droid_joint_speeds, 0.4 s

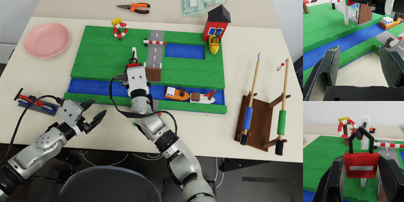R joints -54 -1 34 22 33 14 -34, 439 55 136, 96 27 -5, 26 -96 -2, 38. L joints 8 81 -9 -31 -67 -2 -1, 293 149 114, 80 -54 -27, -56 -83 1, 48. Camera 79 -37 660, 42 4 -91, 9 -100 0

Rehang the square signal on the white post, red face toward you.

[0.00, 0.01, -0.01, 0.01, 0.00, -0.02, -0.02, 0.48, 0.00, 0.00, 0.00, 0.00, 0.00, 0.00, 0.00, 0.97]
